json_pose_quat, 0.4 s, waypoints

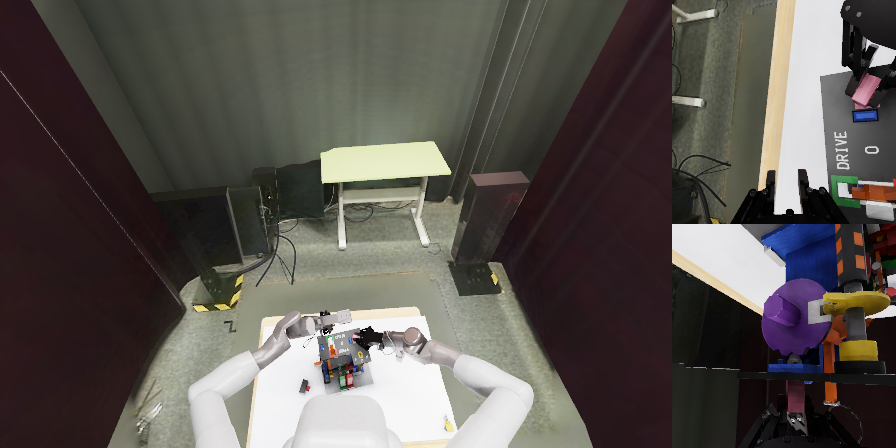R 474 -83 202, 36 78 -51, -91 42 -1, 15. L 535 13 226, 42 -40 -81, -90 -13 -40, 21. Camera -55 -9 1386, 71 -2 -71, -6 -100 -3
{"right": {"position": [0.474, -0.083, 0.202], "rotation": [0.417, -0.471, 0.731, 0.264], "gripper": 0.015}, "left": {"position": [0.535, 0.013, 0.226], "rotation": [0.001, -0.688, 0.658, -0.306], "gripper": 0.021}}

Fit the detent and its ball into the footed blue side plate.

{"right": {"position": [0.468, -0.084, 0.201], "rotation": [0.458, -0.311, 0.814, 0.176], "gripper": 0.000}, "left": {"position": [0.535, 0.014, 0.226], "gripper": 0.020}}
